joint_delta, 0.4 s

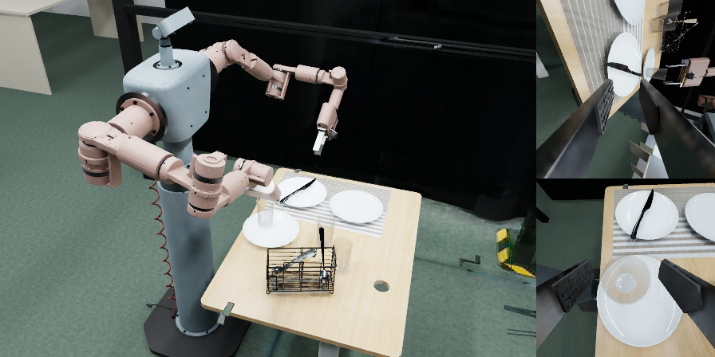R joints -8 79 -12 -95 84 38 -5, 319 17 124, 1 64 -77, 100 -2 0, 82. L joints -113 -41 112 -79 -108 88 1, 402 403 118, -6 -83 -55, -5 -55 83, 30. Camera 784 -1241 1123, -28 78 -56, 94 34 0

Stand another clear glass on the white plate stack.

R525497512487518516509501 L500500500500500500500501
